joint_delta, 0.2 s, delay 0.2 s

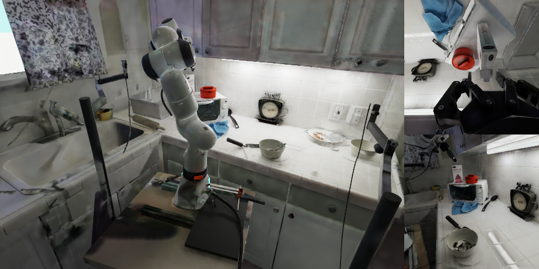R joints -42 -22 61 -105 -3 121 41, 567 231 410, 53 -17 -83, 30 95 0, 62. Camera -877 -304 676, 86 26 -44, 29 -96 0

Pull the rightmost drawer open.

R483508449579541349541499
